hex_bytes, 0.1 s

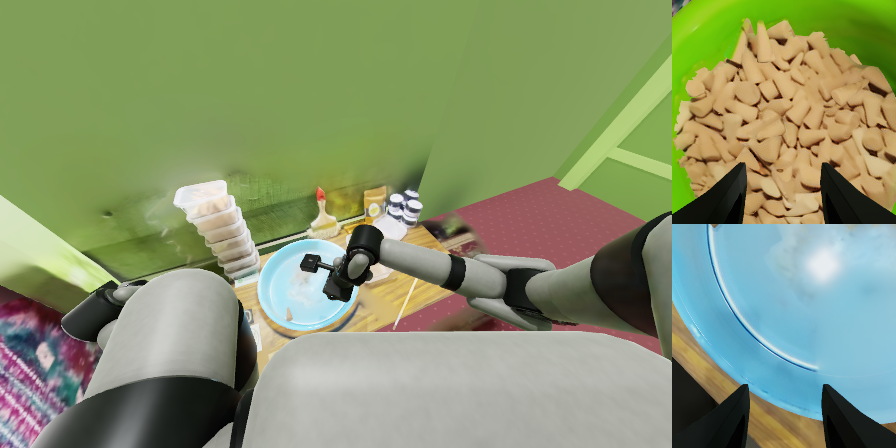R -13 552 285, -28 96 9, 30 0 95, 37. L -472 547 194, -42 89 19, 51 6 86, 38. Base. Camera 1003, -1 71 71, 100 1 0

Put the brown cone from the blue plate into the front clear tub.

80080080080080080094B80080080080080080093C8418147F5
